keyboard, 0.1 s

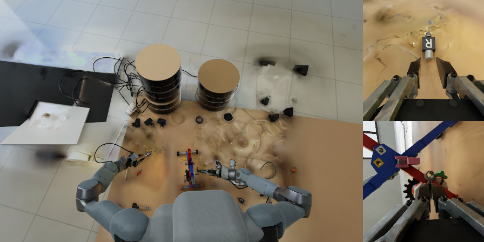R 107 1396 242, -91 38 16, 39 92 1, 7. L -287 1493 362, 55 70 45, 63 1 -78, 26. Camera 1517, 0 92 40, 100 0 0

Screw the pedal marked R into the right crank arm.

R> x7 L> d1 f2 w1
